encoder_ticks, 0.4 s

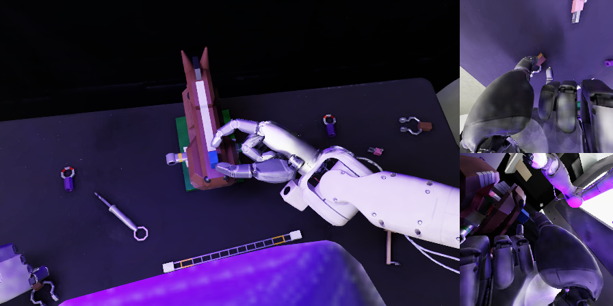R joints 74 -48 -12 94 -44 -27 30, 441 -6 217, -5 98 -18, -100 -6 -5, 30, tips -49 -72 195, -46 -113 199, -27 -77 97, -7 -80 92, 12 -87 82. L joints 128 -42 -109 100 -142 -51 -24, 312 388 42, 21 16 -96, 60 -80 0, 29, tips -47 72 189, -45 115 195, -27 81 96, -7 82 90, 12 88 79. Camera 173 13 798, 42 -6 -91, -13 -99 0
2888,1503,1910,3117,1544,1738,2392,30,-49,-72,195,-46,-113,199,-27,-77,97,-7,-80,92,12,-87,82,3509,1573,807,3188,431,1472,1779,29,-47,72,189,-45,115,195,-27,81,96,-7,82,90,12,88,79

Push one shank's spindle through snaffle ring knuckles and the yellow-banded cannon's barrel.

2864,1466,1956,3113,1490,1786,2392,32,-49,-73,195,-46,-113,199,-27,-77,97,-7,-80,92,12,-87,82,3509,1573,807,3188,431,1472,1779,32,-48,73,189,-45,115,195,-27,81,96,-7,82,90,12,88,79
